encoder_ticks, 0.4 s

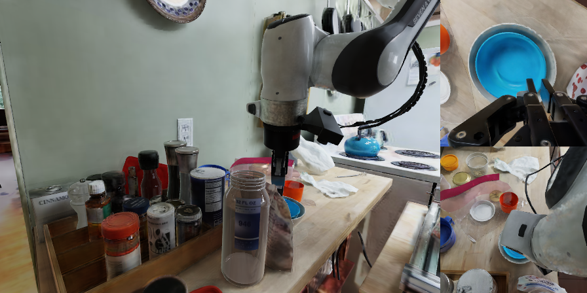R joints -12 6 64 -136 -25 130 40, 321 345 122, 12 -22 -97, -48 84 -25, 13. Camera 64 763 315, 73 -65 -20, -67 -75 2
1913,2112,2781,505,1767,3525,2500,13

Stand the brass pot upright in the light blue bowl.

1912,2112,2780,506,1768,3526,2502,17
